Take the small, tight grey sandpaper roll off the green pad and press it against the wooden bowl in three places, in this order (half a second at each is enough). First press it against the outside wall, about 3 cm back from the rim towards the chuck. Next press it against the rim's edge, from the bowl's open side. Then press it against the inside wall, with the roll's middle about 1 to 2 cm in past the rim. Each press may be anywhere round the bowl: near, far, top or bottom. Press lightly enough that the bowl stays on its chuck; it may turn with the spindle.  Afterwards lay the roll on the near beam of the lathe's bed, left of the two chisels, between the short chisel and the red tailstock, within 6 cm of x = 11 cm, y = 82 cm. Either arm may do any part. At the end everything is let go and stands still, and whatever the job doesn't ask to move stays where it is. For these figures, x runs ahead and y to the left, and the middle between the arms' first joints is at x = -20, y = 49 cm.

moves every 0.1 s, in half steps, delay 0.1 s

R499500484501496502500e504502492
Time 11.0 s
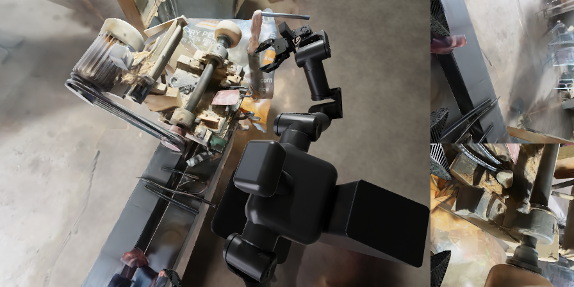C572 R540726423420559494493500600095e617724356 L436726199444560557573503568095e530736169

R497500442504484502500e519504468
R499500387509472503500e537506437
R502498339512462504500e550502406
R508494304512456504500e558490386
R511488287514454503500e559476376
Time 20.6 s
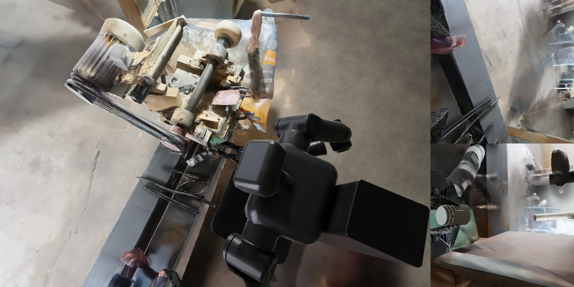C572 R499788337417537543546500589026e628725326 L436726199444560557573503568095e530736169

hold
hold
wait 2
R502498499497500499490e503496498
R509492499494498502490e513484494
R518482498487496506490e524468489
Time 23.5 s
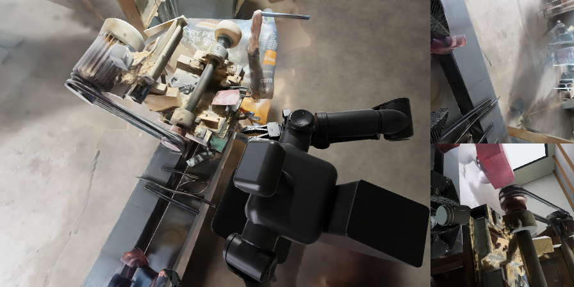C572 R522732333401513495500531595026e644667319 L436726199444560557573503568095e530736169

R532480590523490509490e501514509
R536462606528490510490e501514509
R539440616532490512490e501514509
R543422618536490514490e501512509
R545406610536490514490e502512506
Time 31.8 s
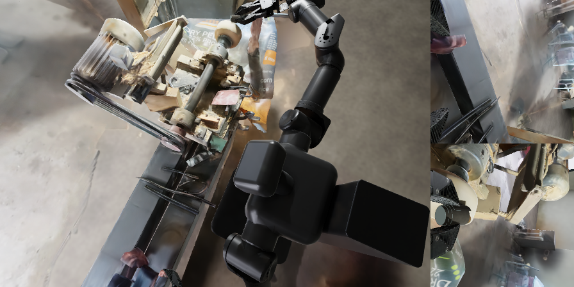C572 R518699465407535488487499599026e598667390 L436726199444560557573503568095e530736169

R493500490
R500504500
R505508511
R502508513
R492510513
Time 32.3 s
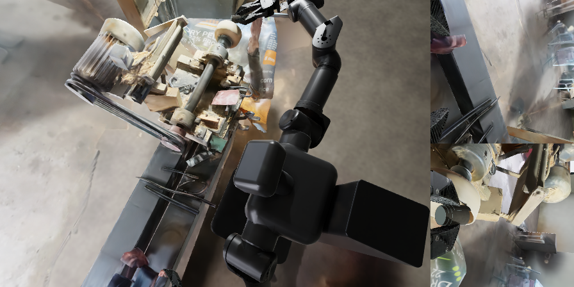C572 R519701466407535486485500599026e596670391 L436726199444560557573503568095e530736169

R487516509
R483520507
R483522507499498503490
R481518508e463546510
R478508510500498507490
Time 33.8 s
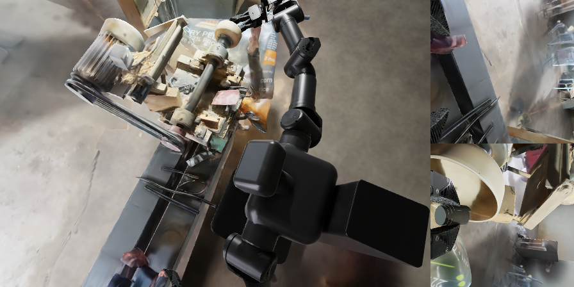C572 R509718467408535481480501598026e579689395 L436726199444560557573503568095e530736169

R491494487501494502490
R492494484501492504490
R494498484499492503490e485502503
R491496490499494503490
R491492490502494503490
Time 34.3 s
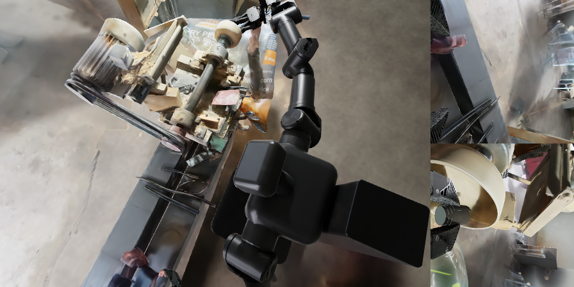C572 R508719464409534476475501597026e577689395 L436726199444560557573503568095e530736169

R492492491
R493494490499496503490
R501502490e491500501
R496496493499496503490
R501502494e487498502
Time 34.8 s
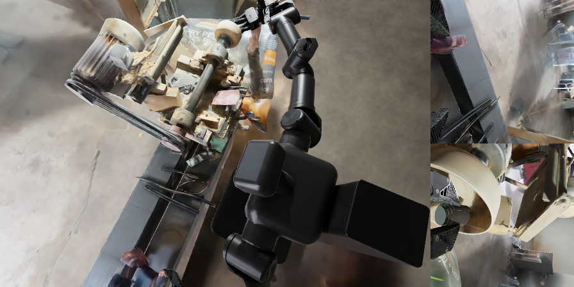C572 R506719461410533473471500596026e577690395 L436726199444560557573503568095e530736169

R489488498
R491492497
R497500495
R499502496
R497502495
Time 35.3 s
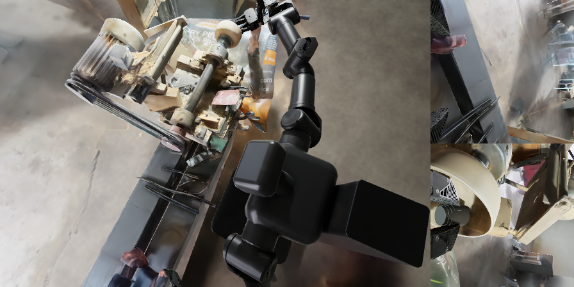C572 R505718461409532472471500596026e578690395 L436726199444560557573503568095e530736169

R493504497
R491504497e482502502
R487502499
R484500498e478502503
R484500498
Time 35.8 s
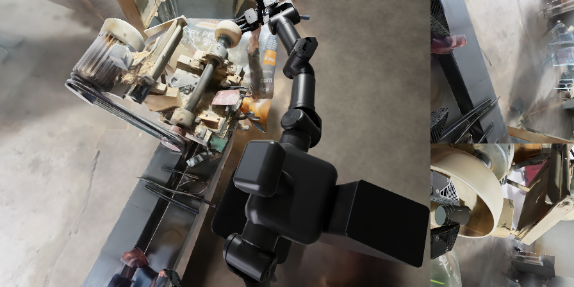C572 R505719460410533472470500596026e578690395 L436726199444560557573503568095e530736169

R484500498e482502502
R486500500e482502502
R487500499e484502501
R487500499
R487502499e488504501
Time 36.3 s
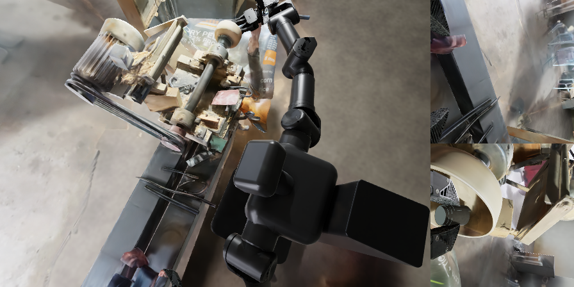C572 R505719460410532472470500595026e577690395 L436726199444560557573503568095e530736169

R487502499
R487504499
R489504498
R489504498
R489504498e488504501
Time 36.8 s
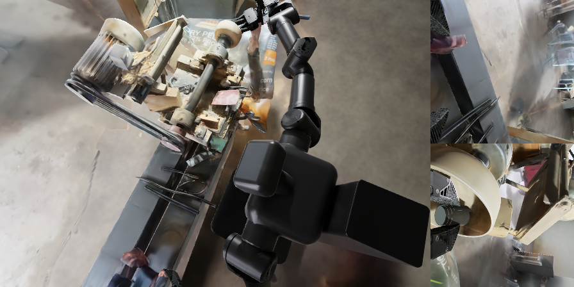C572 R505719461410532472470500595026e577690395 L436726199444560557573503568095e530736169

R489504498
R489504498e487502502
R489504498e487502502
R489506498e487502502
R487504499e486502500
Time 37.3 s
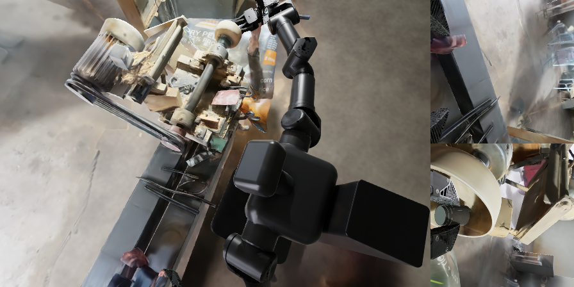C572 R505719461410532472470500596026e577690395 L436726199444560557573503568095e530736169

R487502499
R487502499
R487502499
R487502499
R503496515500506500490e503498501
R534482550500524500490e535484498
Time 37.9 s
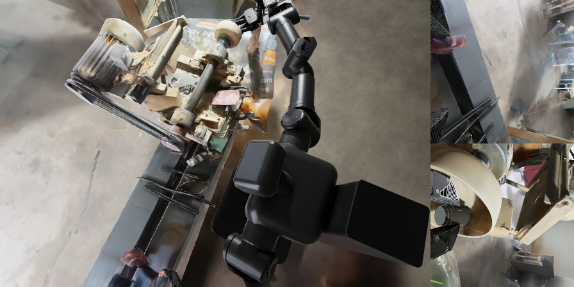C572 R505719461410532472470500595026e578689395 L436726199444560557573503568095e530736169

R560464582501538497490e562468495
R567472568502532492490e556464494
R531482528502514496490e531480496
R510502501
hold
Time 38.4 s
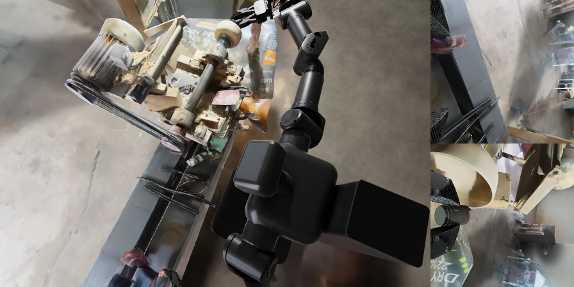C572 R514713473406534491490500600026e586684394 L436726199444560557573503568095e530736169

hold
R500496500
R500496500
hold
hold
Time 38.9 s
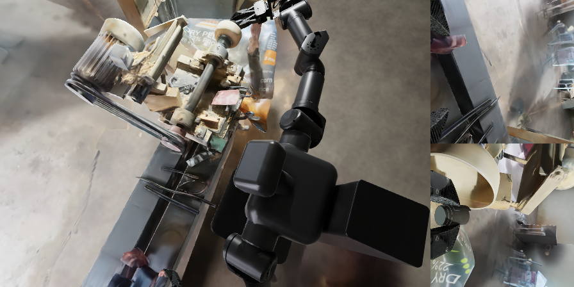C572 R514714473407534491490500600026e586684394 L436726199444560557573503568095e530736169

hold
R500496500502498499490e496500501
R502496499507496496490e500494500
R498486501513496494490e509484499
R506488498520494487490e521474495
R517486496527492482490e530466494
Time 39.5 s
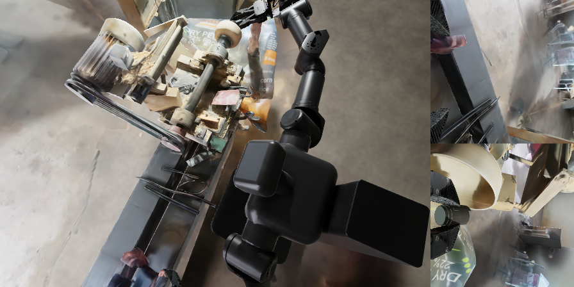C572 R514714472408539491488494599026e587682394 L436726199444560557573503568095e530736169

R527492494529490478490e537462490
R539500490528490477490e542462486
R550510485528490477490e550462481
R568524479526490478490e560464474
R578530472521492481490e565470468
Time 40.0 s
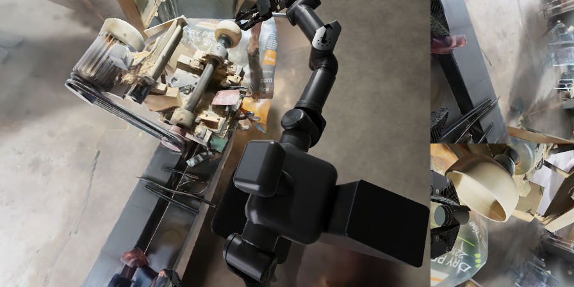C572 R522715469418557495476474594026e597673390 L436726199444560557573503568095e530736169

R588544462518494483490e571476462
R591554446513492487490e574484455
R594566432504492492490e573494451
R586572420e571504447
R577578407497496502490e570510443
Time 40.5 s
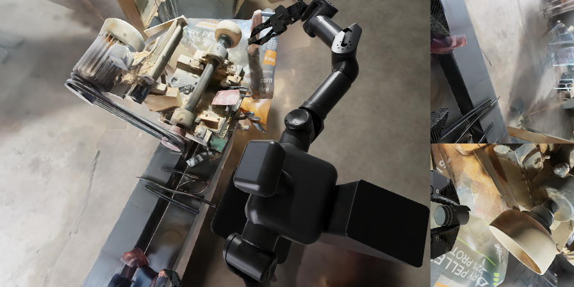C572 R543729456425566496466467588026e614669380 L436726199444560557573503568095e530736169

R563572397493496507490e563518443
R546568397491498511490e555524446
R530558398488498515490e547528449
R517550404488498515490e537530455
R507538418490498514490e530528463
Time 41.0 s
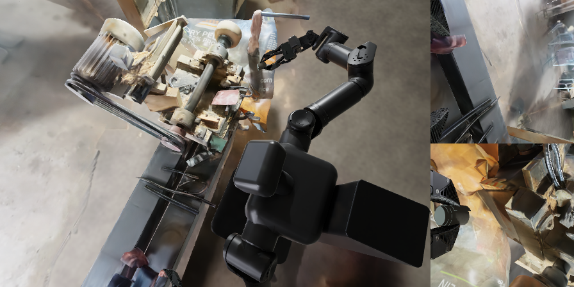C572 R556745431420560490467470590026e628672367 L436726199444560557573503568095e530736169

R499526438493498512490e521522471
R497514463497498507490e512516482
R497506485e504508492
R498502497
R499504498
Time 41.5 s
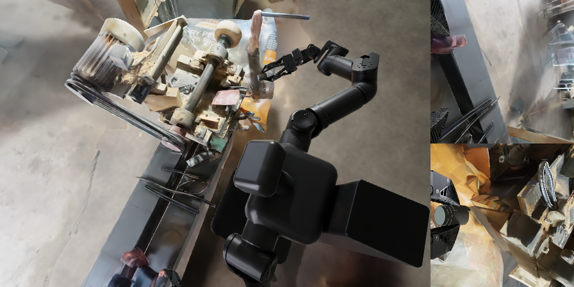C572 R556750421417554487468472591026e632676362 L436726199444560557573503568095e530736169

R499504498
hold
hold
hold
hold
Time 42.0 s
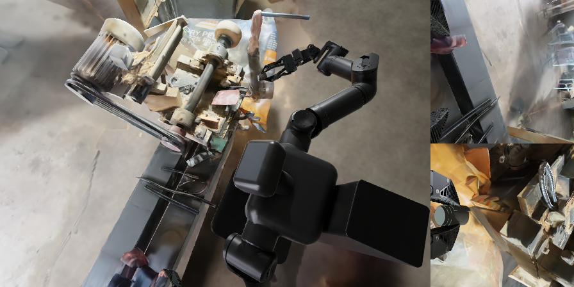C572 R556750420417554487468472590026e632677361 L436726199444560557573503568095e530736169

hold
R505510487497500499490e506504494
R519538453493498497490e514516478
R532574404485496496490e524532457
R532602355476492497490e532550437
R516614309471488500490e531570421
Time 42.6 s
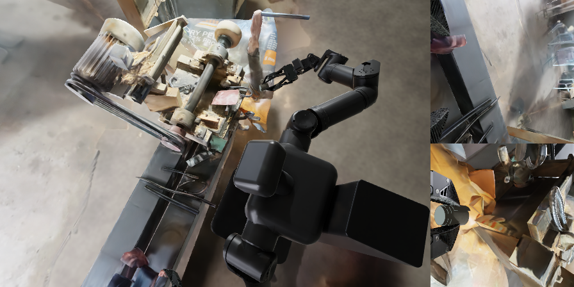C572 R561761406419555480463480591026e635681356 L436726199444560557573503568095e530736169

R484612272466484506490e525586408
R445594243464480515490e513602402
R406564235466476525490e497608403
R377526243471474532490e481610407
R366494265476474536490e469602415
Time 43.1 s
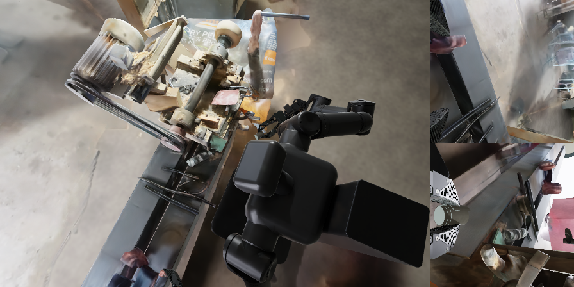C572 R552786345423539450446501584026e638702335 L436726199444560557573503568095e530736169

R374468305480476535490e464588428
R398460356486482529490e465566449
R432468418493490519490e476540468
R469484468498496508490e490516485
R491494494
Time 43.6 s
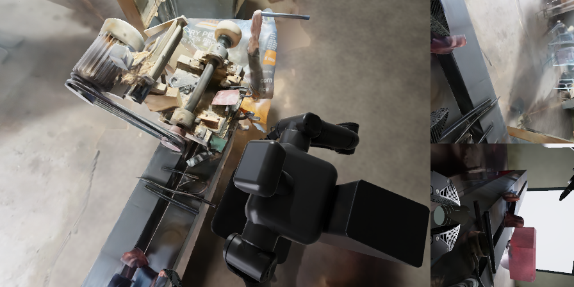C572 R529781306427516433432497573026e632719321 L436726199444560557573503568095e530736169

hold
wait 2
R492500498497502499490e498504497
R469504494493506500490e489516498
R436506488487510502490e476534497
R404508480482514502490e462550497
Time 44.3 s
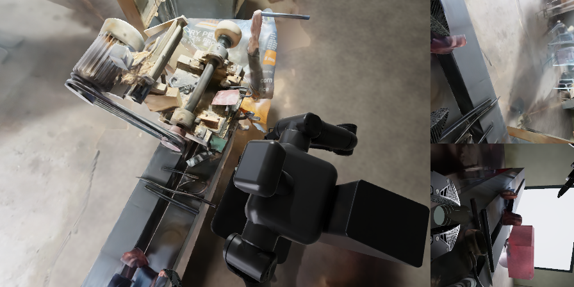C572 R524781305426514435434500575026e629722320 L436726199444560557573503568095e530736169

R378508469478516503490e448562499
R357508452474514501490e432570500
R343504435473510499490e417576503
R335498416474506498490e404576504
R334496397481500496490e392572508
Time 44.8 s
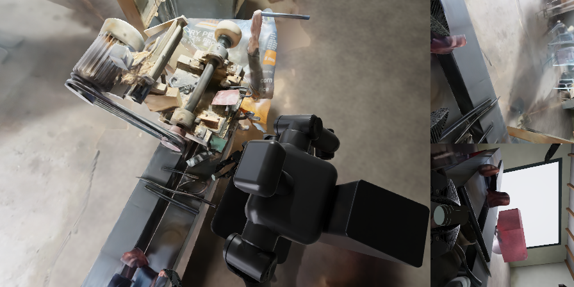C572 R492785294418503443444518581026e614737320 L436726199444560557573503568095e530736169

R341492378486494493490e382564512
R355490364494490492490e376556513
R374490353503486491490e373544516
R398494352512482492490e371532517
R419498362520480494490e374520517
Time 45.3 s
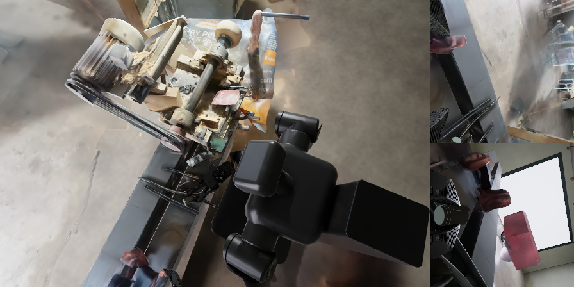C572 R457787262421509439443529577026e587751323 L436726199444560557573503568095e530736169

R440510379528482495490e381510517
R455516400532484498490e390500516
R469524425534486501490e402494516
R474524447534488504490e415490514
R482524466531490503490e433488511
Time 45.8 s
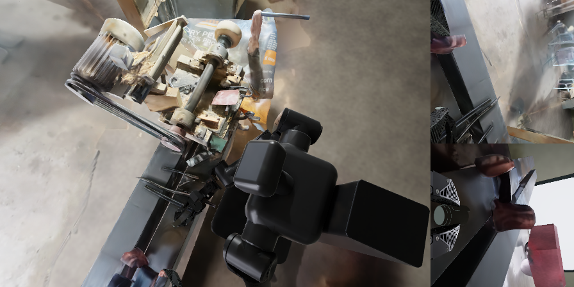C572 R445793236431529434434512575026e561753327 L436726199444560557573503568095e530736169

R485516481524494503490e450490507
R491508490514496503490e470492506
R495504496e487496502
hold
hold
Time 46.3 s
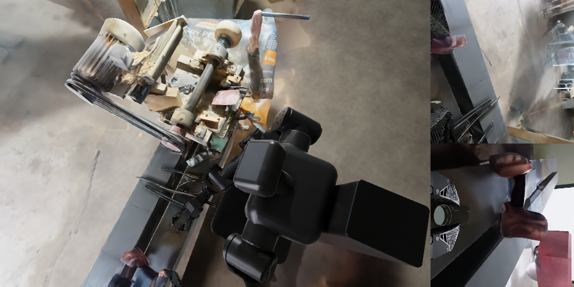C572 R443797232433538436431500573026e551751328 L436726199444560557573503568095e530736169

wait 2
R500508500
R500514500
R500512500500500500523
R503510501502500499523
R504508502502500499520
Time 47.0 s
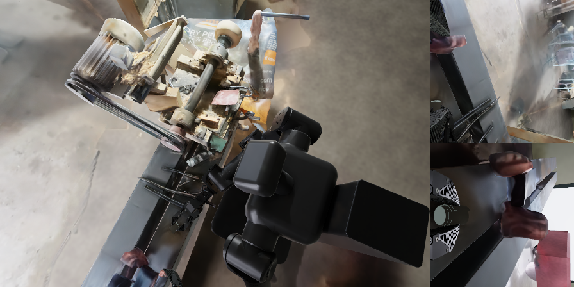C572 R443798232432537436431500573033e551751328 L436726199444560557573503568095e530736169

R501502502500500500509
hold
hold
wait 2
R501490502
R501478502
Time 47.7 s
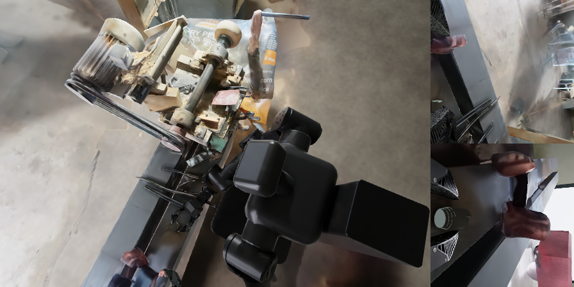C572 R443798233433538436431500573047e551751328 L436726199444560557573503568095e530736169

R500468500e486494526
R499468503e483492528
R498468504
R498466501
R500470500
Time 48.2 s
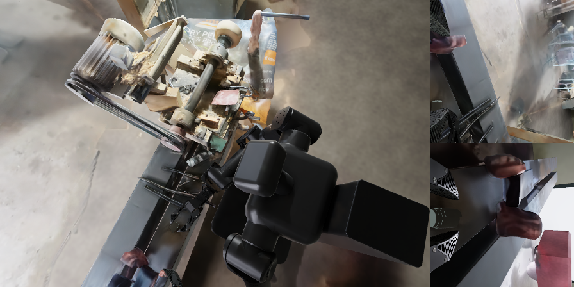C572 R444792233433538436431500573047e549750332 L436726199444560557573503568095e530736169

R497480502
R497492502e490496509
R497498502e490496509
hold
hold
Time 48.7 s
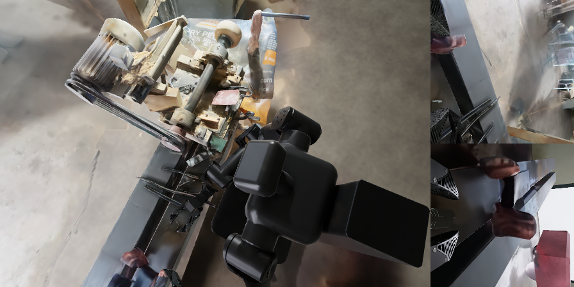C572 R443789233433537436431500573047e548749334 L436726199444560557573503568095e530736169

hold
hold
hold
hold
hold
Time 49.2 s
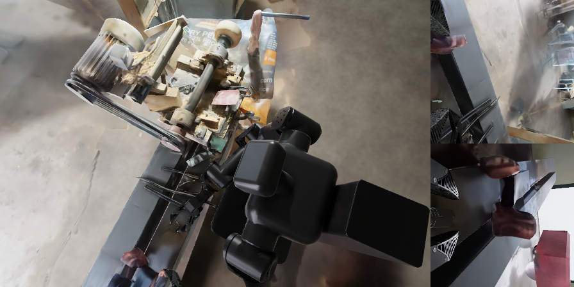C572 R443789233433537436431500573047e548749334 L436726199444560557573503568095e530736169

hold
hold
hold
hold
hold
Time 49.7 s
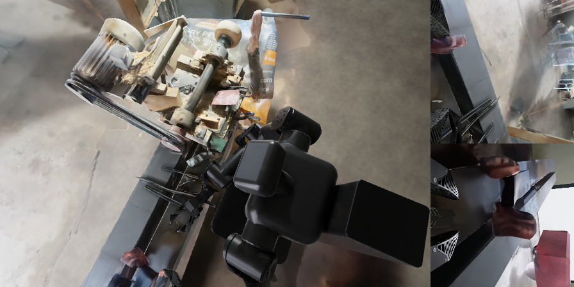C572 R443789233433537436431500573047e548749334 L436726199444560557573503568095e530736169

hold
hold
hold
hold
hold
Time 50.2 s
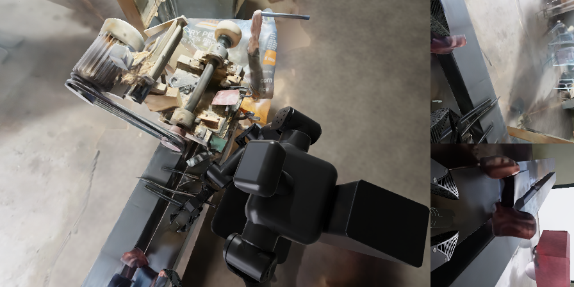C572 R443789233433537436431500573047e548749334 L436726199444560557573503568095e530736169

done
